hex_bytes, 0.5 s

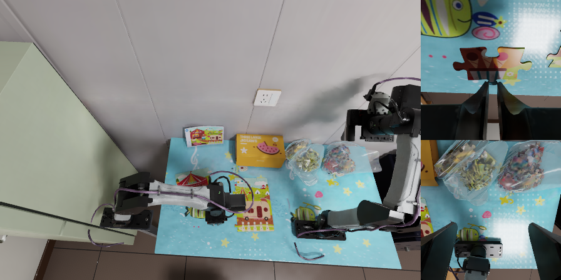R 511 677 371, 3 87 49, 100 -1 -4, 87. L 25 939 126, 2 100 0, 100 -2 4, 10. Camera 1001, 0 88 47, 100 -1 0

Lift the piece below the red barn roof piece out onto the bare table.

8008008008008008000007EC7FB90F7FD808811FFF
